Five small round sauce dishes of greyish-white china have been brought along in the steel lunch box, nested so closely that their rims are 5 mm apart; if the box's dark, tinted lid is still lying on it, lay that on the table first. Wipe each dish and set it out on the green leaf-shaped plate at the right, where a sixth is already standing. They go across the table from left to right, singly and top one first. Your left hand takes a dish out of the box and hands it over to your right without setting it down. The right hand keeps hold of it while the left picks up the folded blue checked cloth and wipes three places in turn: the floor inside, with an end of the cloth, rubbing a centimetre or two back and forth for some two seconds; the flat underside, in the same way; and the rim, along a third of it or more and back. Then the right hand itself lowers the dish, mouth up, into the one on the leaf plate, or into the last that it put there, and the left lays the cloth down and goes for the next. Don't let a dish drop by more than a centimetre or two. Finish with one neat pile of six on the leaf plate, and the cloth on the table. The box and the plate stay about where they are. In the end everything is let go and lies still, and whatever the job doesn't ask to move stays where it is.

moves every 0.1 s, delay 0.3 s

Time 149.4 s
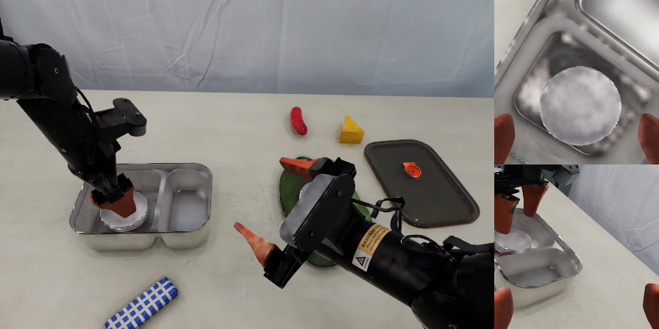C545 R503581320430522568557461572096 L447605338514599507558497419093

L499514498
L500509497
L500506497
L500504496
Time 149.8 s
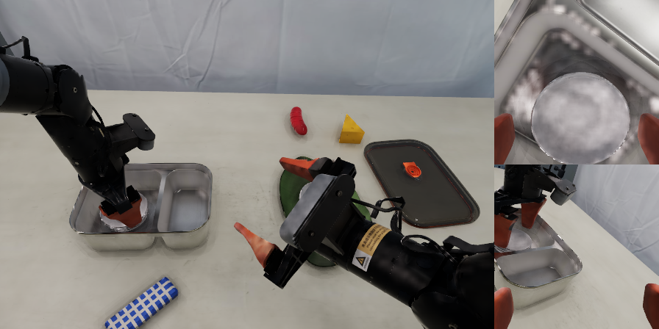C545 R503581320430522568557461572096 L448611338512599505559497419093

L501504496
L501504496
L500503496
L500503497
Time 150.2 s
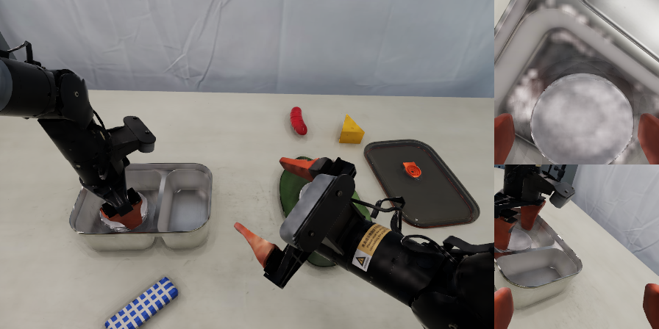C545 R503581320430522568557461572096 L447612338512599505559497419093

L499502498
hold
hold
hold
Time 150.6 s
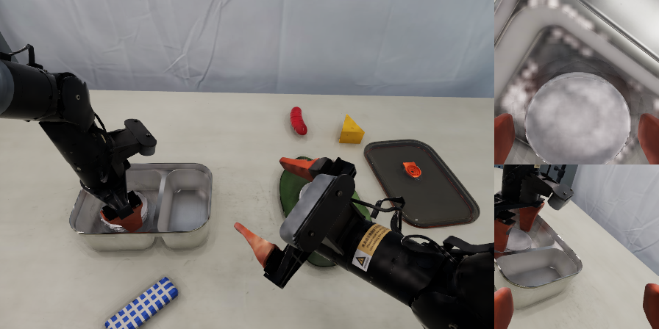C545 R503581320430522568557461572096 L448613338511599505558497419093

hold
L500500500500500500473
L500500500500500500473
L500500500500500500485
L500500500500500500489
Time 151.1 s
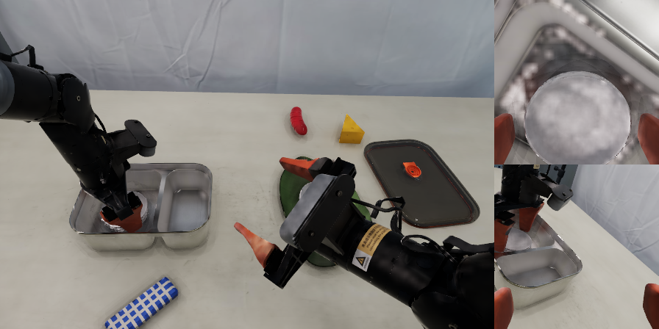C545 R503581320430522568557461572096 L448613337511599505558497419087

L500500500500500500489
L500500500500500500489
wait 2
L500496500
L500492500
L500484500
L500475500
L501467501
L502462502
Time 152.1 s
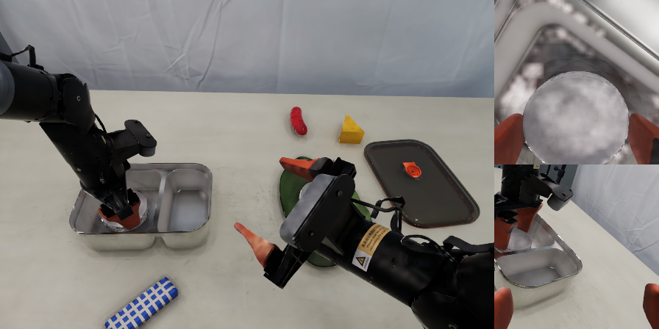C545 R503581320430522568557461572096 L448613337511599504559497419077

L509463501503501498490
L515464499504502497490
L528469496507504494490
L538472494509505493490
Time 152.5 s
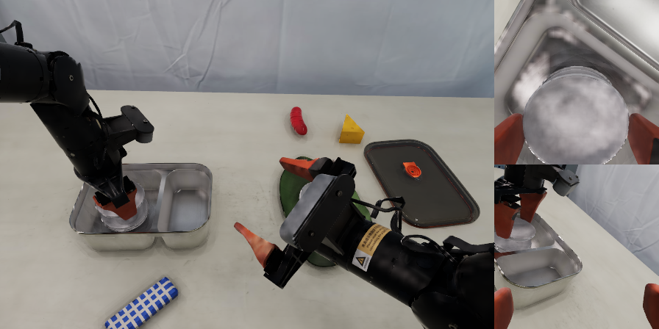C545 R503581320430522568557461572096 L448605338511599505558498419077

L551474491511505490490
L558476490512505489490
L563476490513505488490
L565475490513505488490
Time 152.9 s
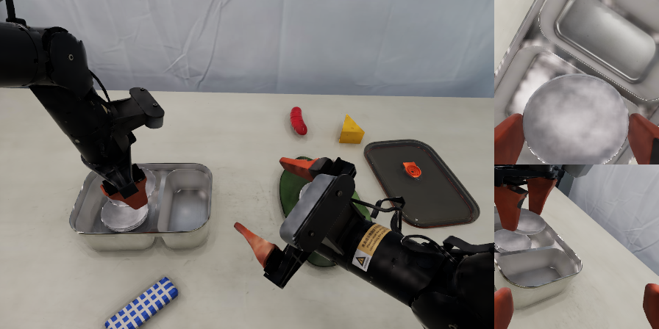C545 R503581320430522568557461572096 L456597336515598510554501416077

L562474490513505488490
L559475491512505489490
L550478493510503490490
L543479495509502492490
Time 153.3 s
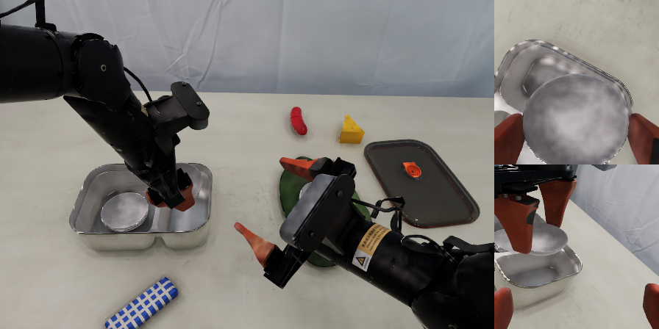C545 R503581320430522568557461572096 L476591332526594521548507412077

R497500503 L529481500507501494490
R495501505 L520483503505501496490
R489502511 L511487504504500497490
R483504516 L507490504503500497490
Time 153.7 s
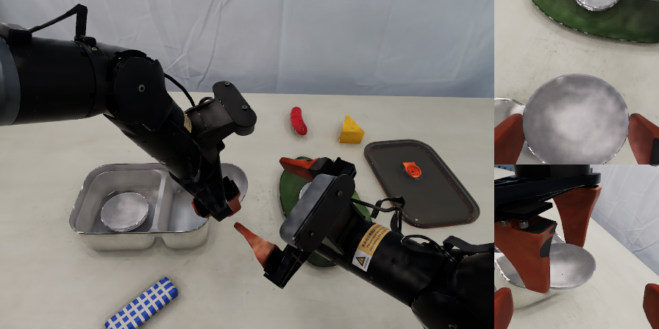C545 R503581320430522568557461572096 L491588328534590527544510411077

R480506519 L504492504502500498490
R479507520 L503492504
R483507516 L503493504
R487507512 L503493504
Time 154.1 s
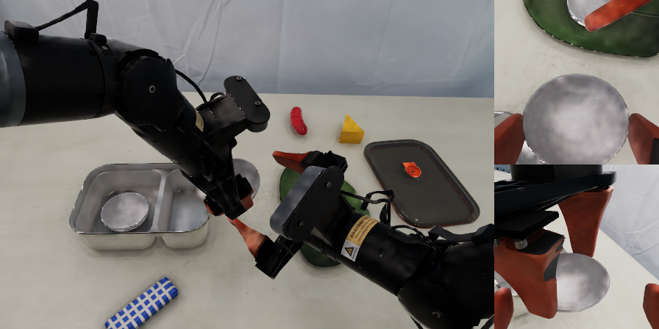C545 R500581324430521568558461572096 L494586328536589529544512411077

R492505507 L502493503
R495504503 L502495503
R497504501 L501497502
R497504501 L500498501
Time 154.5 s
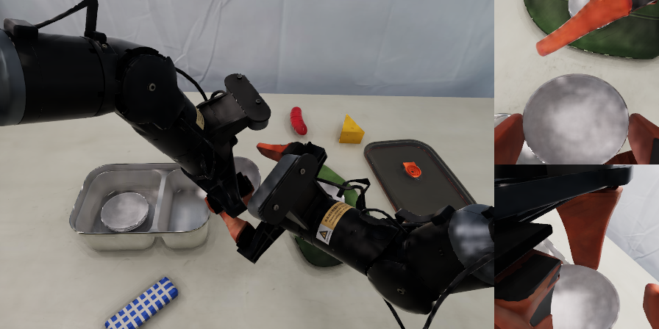C545 R496582329430522568558461572096 L495585329536588530544512411077

R497504501
R497503501
R498502501
R499501500
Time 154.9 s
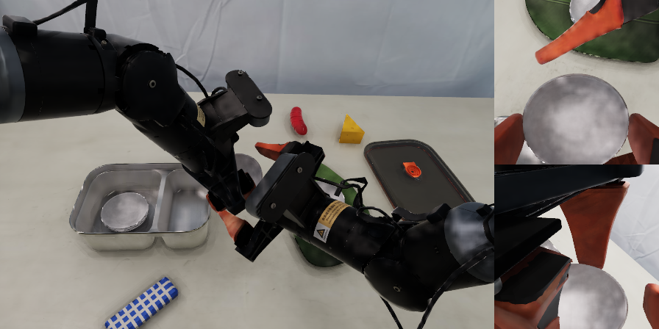C545 R495583329430522568558461572096 L495584329537588530544512411077

R499501500
hold
hold
hold
